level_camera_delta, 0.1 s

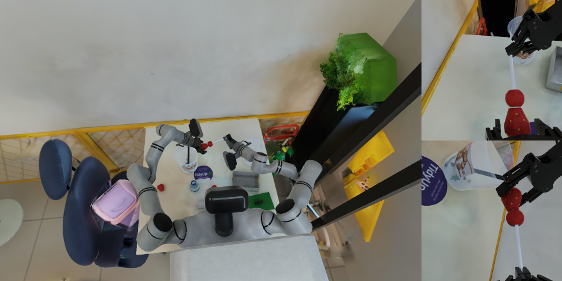R 55 1056 653, -42 55 72, -30 -83 47, 5. L -72 1079 616, 45 86 24, 30 10 -95, 59. Camera 1277, -2 85 52, 100 2 0

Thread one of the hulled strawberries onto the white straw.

R500500500500500500495 L495493498500500500501
